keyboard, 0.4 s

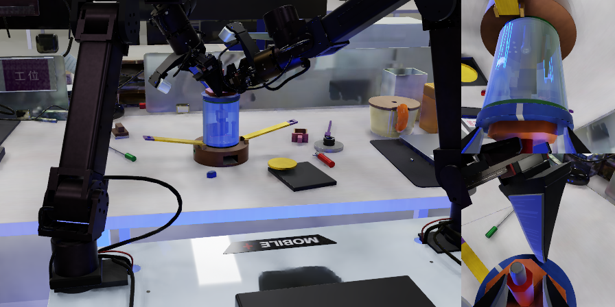R -19 278 1161, -82 45 36, 40 0 91, 27. L -34 281 1154, 47 86 19, -37 0 93, 62. Camera 437, 0 35 94, 100 -1 0

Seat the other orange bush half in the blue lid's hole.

R> f1
